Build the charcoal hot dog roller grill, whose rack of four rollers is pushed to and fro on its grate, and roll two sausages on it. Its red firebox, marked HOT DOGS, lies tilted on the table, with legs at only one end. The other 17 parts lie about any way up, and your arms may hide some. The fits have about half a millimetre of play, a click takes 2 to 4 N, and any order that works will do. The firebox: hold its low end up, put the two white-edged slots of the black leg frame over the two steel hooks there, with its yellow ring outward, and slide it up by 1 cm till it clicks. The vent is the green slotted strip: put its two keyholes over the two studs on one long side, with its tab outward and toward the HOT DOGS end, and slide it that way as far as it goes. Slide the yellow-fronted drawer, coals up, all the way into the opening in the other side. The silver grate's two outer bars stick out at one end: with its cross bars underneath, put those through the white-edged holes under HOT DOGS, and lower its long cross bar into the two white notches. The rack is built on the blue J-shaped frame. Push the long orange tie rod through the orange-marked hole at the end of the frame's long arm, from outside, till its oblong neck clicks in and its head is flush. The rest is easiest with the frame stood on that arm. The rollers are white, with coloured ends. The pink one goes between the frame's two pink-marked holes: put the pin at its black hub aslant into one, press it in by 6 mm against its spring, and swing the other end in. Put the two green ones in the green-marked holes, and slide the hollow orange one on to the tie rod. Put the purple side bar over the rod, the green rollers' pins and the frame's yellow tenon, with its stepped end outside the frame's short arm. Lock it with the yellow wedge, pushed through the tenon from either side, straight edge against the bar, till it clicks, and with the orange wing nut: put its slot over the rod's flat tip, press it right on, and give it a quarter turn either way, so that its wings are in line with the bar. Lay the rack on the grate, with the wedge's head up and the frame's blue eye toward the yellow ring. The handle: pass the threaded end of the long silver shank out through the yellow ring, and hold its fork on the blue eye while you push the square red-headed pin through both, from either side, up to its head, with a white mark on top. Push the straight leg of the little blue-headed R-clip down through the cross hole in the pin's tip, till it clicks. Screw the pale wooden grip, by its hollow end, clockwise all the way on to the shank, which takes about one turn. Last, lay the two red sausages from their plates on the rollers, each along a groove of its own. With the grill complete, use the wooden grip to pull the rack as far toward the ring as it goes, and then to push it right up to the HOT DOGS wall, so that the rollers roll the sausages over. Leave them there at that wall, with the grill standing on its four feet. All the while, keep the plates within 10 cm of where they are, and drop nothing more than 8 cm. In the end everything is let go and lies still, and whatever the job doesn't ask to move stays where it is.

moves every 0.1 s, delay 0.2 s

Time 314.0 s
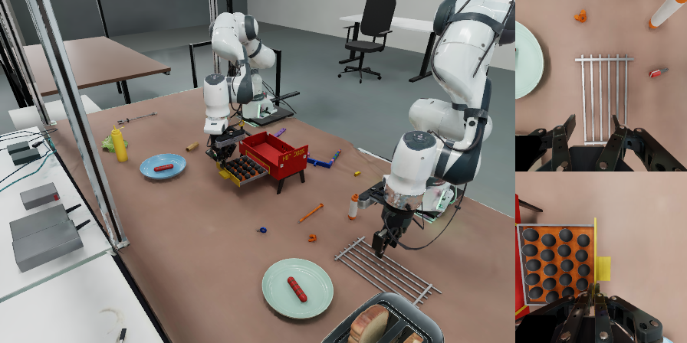C534 R466677525501600501419501441003e474568638 L591676411500600500577500564060e647535484

R499495504
R499495504
R499495503
R499495503
R499496503
R499497502
R499497502
R499498502
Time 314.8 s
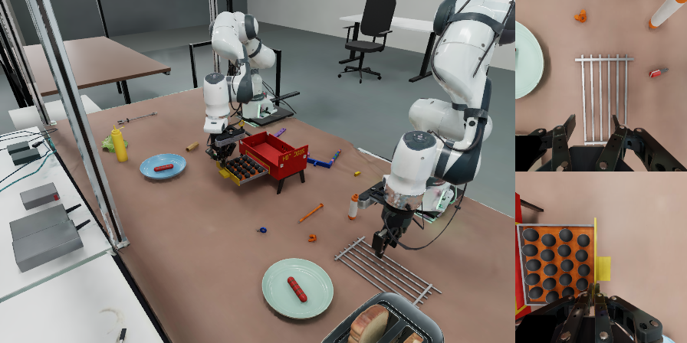C534 R465676526501600501419501441003e474568638 L591676411500600500577500564060e647535484

R499497501
R500497501
R500497501
R500497501
R500497501
R500497501
R500497501
R500497501
R499498501
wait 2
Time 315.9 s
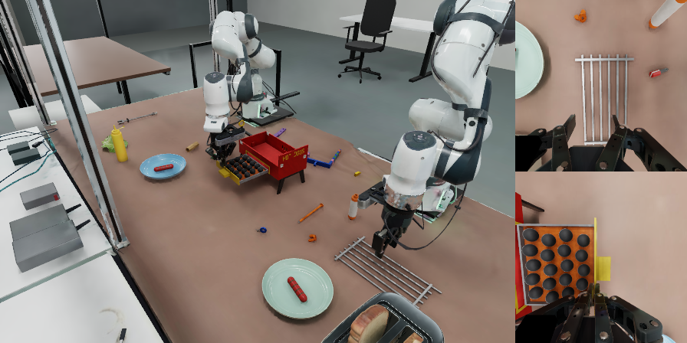C534 R465676526501600501419501441003e474567639 L591676411500600500577500564060e647535484

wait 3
R502501501
R504501502
R503501502
R502500502
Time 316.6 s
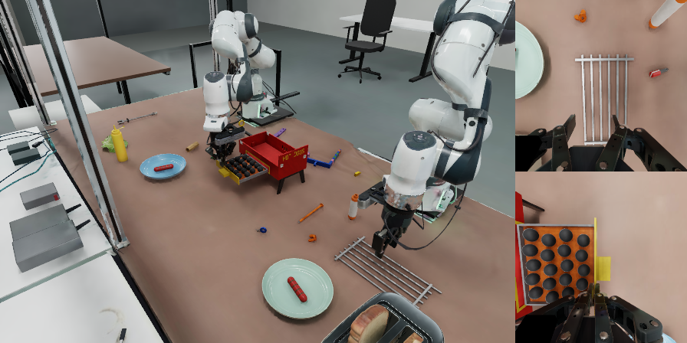C534 R465676526501600501419501441003e474567639 L591676411500600500577500564060e647535484

hold
hold
hold
R501500501
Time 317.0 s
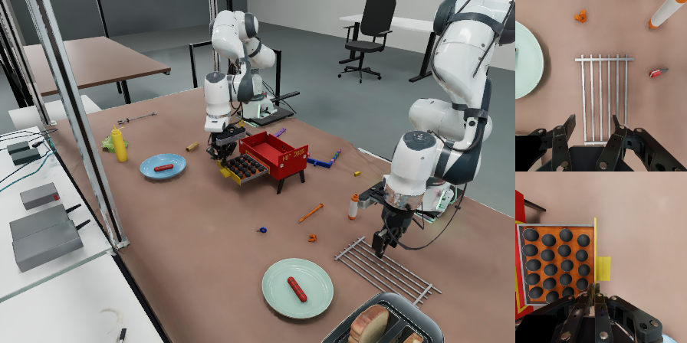C534 R466676527501600501419501441003e474566639 L591676411500600500577500564060e647535484

R503501502
R503501502
R503501501
hold
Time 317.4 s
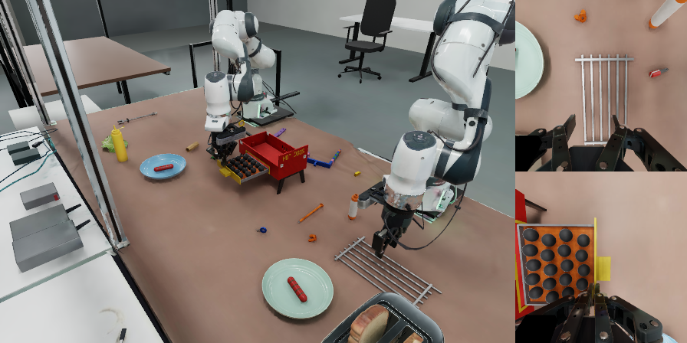C534 R466676527501600501419501441003e474566640 L591676411500600500577500564060e647535484

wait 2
R502500501
R504501502
R504501502
R503500502
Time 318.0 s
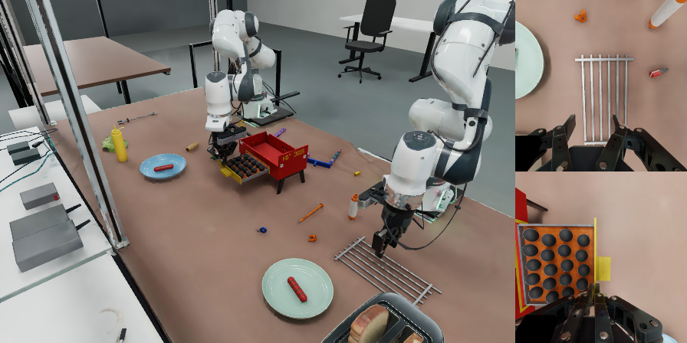C534 R467676527501600500419501441003e475566640 L591676411500600500577500564060e647535484

hold
hold
hold
hold
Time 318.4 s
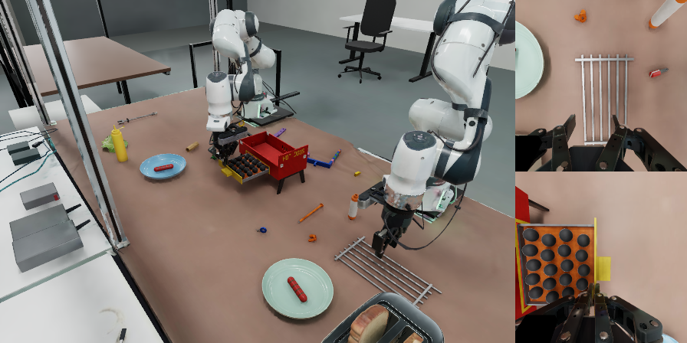C534 R468676528502600500419501441003e475565640 L591676411500600500577500564060e647535484

R501501501
hold
hold
hold
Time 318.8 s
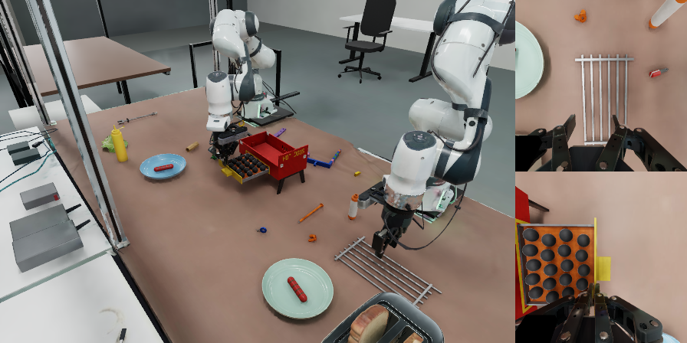C534 R468676528502600501419502441003e475565640 L591676411500600500577500564060e647535484

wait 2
R501500500
R502501501
R503501502
R504501502
R504501502
R504501502
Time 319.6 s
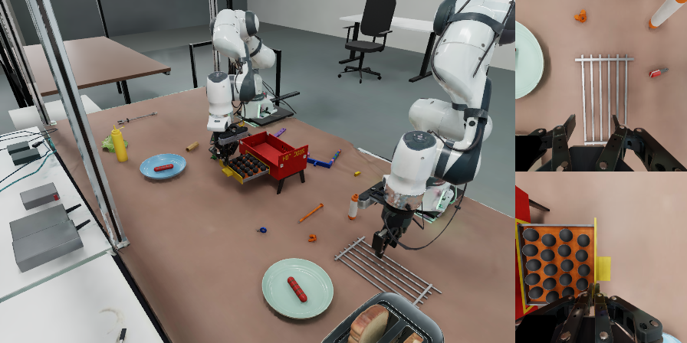C534 R468676529502600501419502442003e475565640 L591676411500600500577500564060e647535484

R505501503
R505501503
R507501505
R508500505
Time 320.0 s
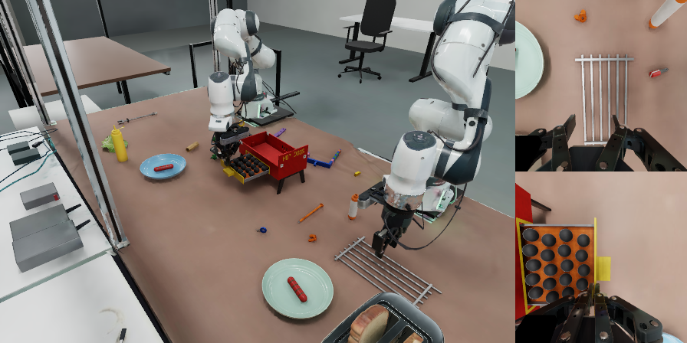C534 R470677529502600501419502442003e475564641 L591676411500600500577500564060e647535484

R509500506
R510500507
R510500507
R510500507
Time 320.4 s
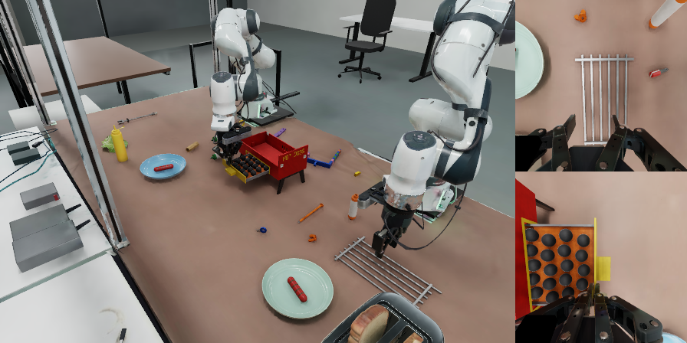C534 R472677531502600501419502442003e476563642 L591676411500600500577500564060e647535484

R510500507
R509500507
R509500507
R509500507
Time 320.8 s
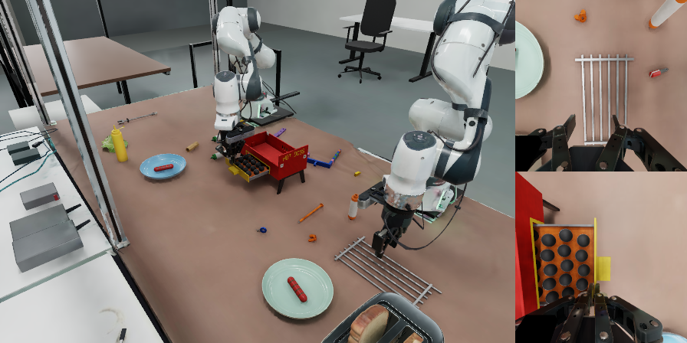C534 R475677533502600501419502442003e477561643 L591676411500600500577500564060e647535484

R510500507
R510500507
R510499507
R509499507
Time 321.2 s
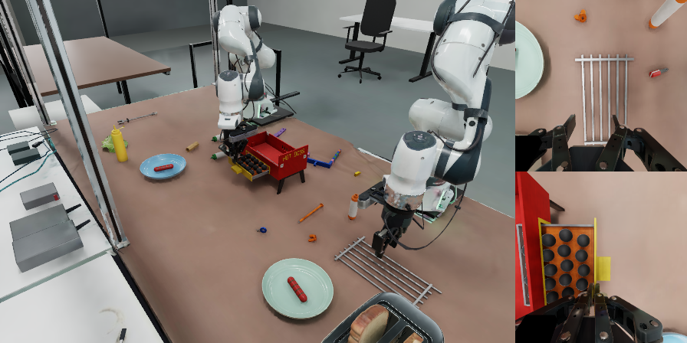C534 R477677535502600501419502442003e478559644 L591676411500600500577500564060e647535484

R509499507
R509499507
R509500507
R509500507
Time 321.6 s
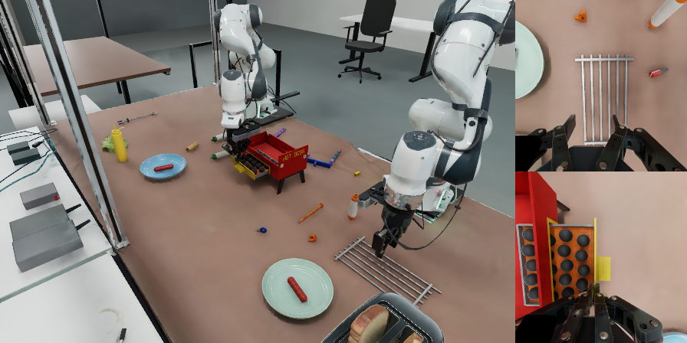C534 R480677537502600501419502442003e479558645 L591676411500600500577500564060e647535484

R510500507
R510500507
R510500507
R509500506
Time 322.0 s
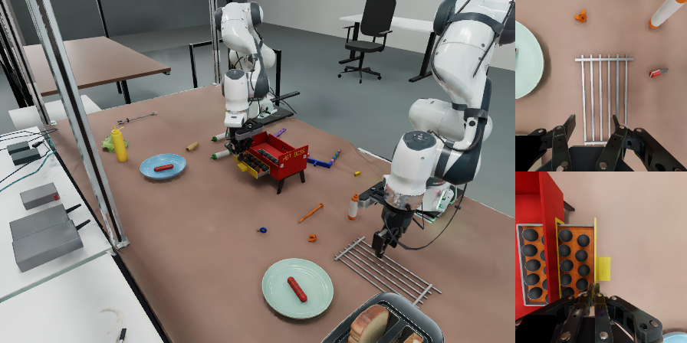C534 R483677539501600501419501442003e480556646 L591676411500600500577500564060e647535484

R507500505
R507500504
R507500505
R506500504
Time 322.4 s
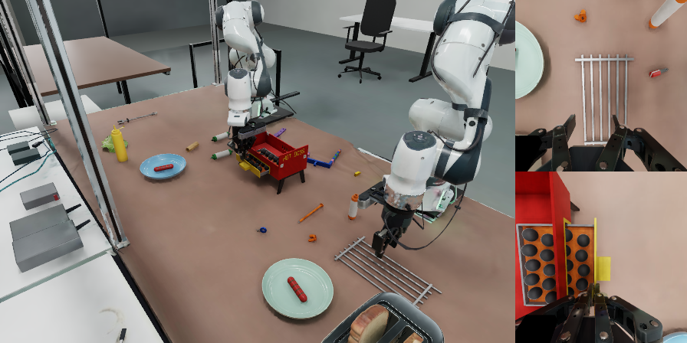C534 R485677541501600500419501442003e480555648 L591676411500600500577500564060e647535484

R505500503
R504500503
R503500502
R502500501
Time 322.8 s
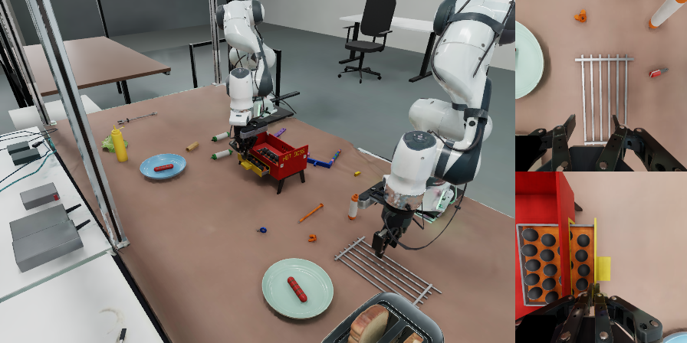C534 R487677542501600500419501442003e481554648 L591676411500600500577500564060e647535484

hold
hold
hold
R500500500500499500515
R500500500500499500515
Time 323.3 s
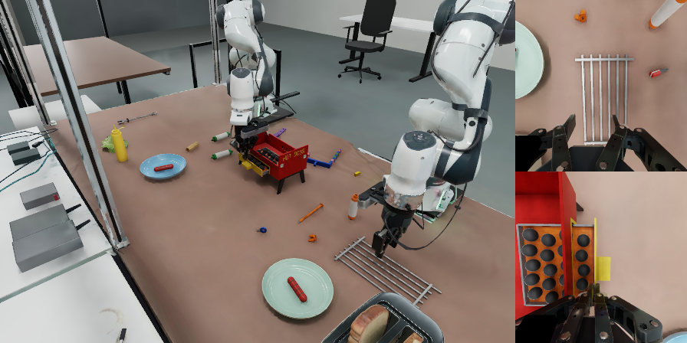C534 R487677542501600500419501442003e481554649 L591676411500600500577500564060e647535484

R500500500500499500514
hold
hold
hold
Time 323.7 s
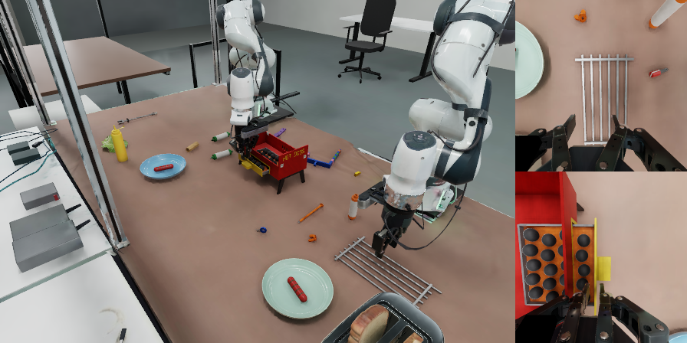C534 R488677542501600500419501442017e481554649 L591676411500600500577500564060e647535484

hold
hold
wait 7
R498490497501500499500
R496478494
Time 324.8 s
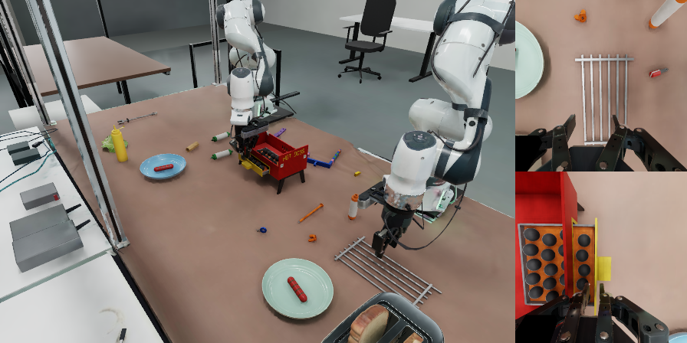C534 R488677542501600500419501441017e481554649 L591676411500600500577500564060e647535484

R492468487504502497500
R489461481506503494500
R489469473508502491483
R489482467509502488483
R493508465508501487485
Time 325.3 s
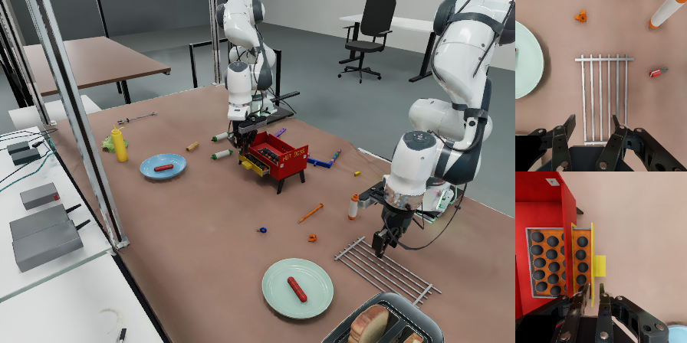C534 R485668540503600503419504442017e481554649 L591676411500600500577500564060e647535484

R497529465508500487500
R500536470506500489500
R502536475505500491500
R502529480504500492500
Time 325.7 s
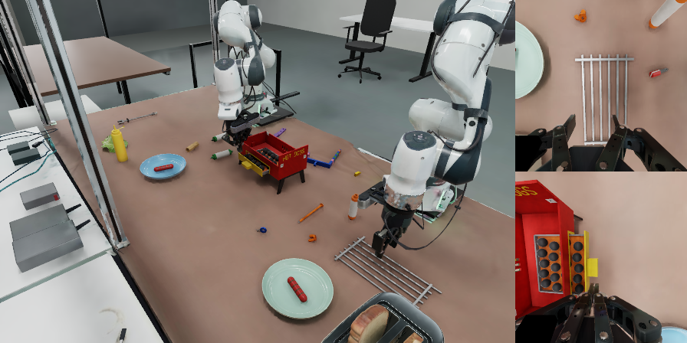C534 R482666534511599510420515442001e478561643 L591676411500600500577500564060e647535484

R502522485503500493500
R502516488503500494500
R501513490502501495500
R502512491502501495500
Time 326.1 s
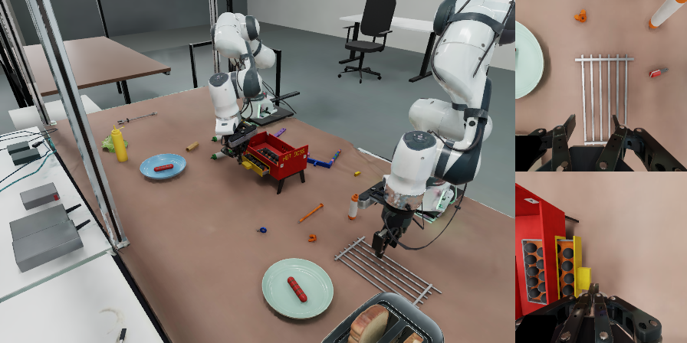C534 R483674530516598513421520442001e476570637 L591676411500600500577500564060e647535484

R502513492502501495500
R502514493503500495500
R501514493503500496500
R501512493502501496500
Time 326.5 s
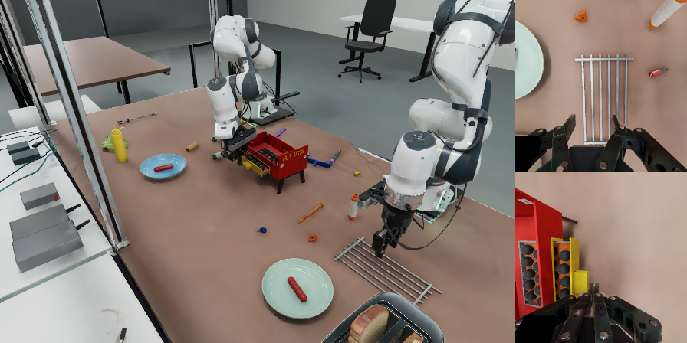C534 R483677529517597514422522442001e475573635 L591676411500600500577500564060e647535484

R501509493501501497500
R501507494501501497500
R501505494501501497500
R501505494501501497500
